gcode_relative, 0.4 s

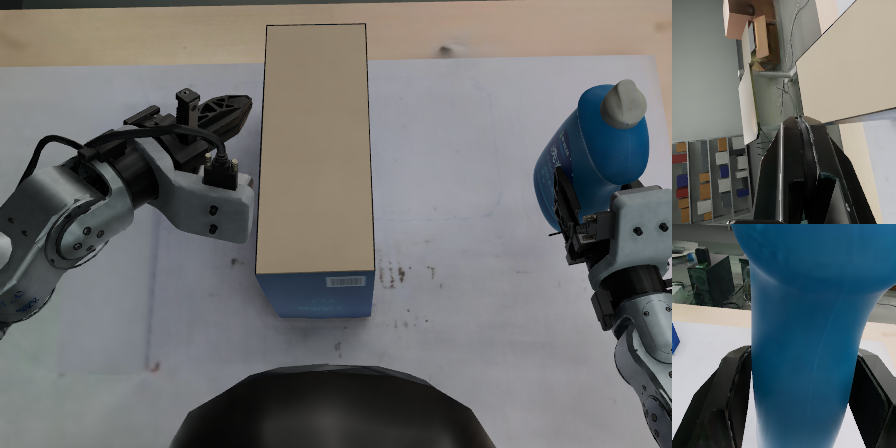R 363 -214 151, 97 17 -16, 18 -98 1, 46. L 373 93 245, 69 -61 -38, -37 15 -92, 0. Camera 80 10 784, 34 1 -94, 2 -100 0

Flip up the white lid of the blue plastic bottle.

T1 G91 G1 X0.0 Y5.5 Z23.4 A0.0 B0.0 C2.2 S0.8
T2 G91 G1 X0.5 Y0.0 Z6.9 A-3.0 B3.4 C0.4 S0.0
